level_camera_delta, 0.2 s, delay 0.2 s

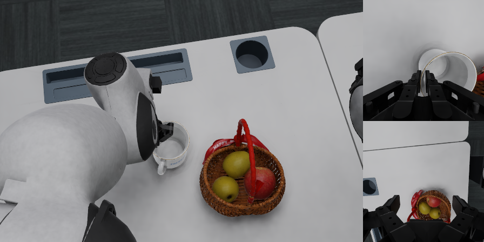R 309 709 306, -2 100 3, 10 3 -99, 85. L -68 947 345, 16 99 -1, 99 -16 -6, 8. Camera 1033, 0 92 38, 100 0 0

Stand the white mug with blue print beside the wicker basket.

R500500500500500500501 L502498498500498500492
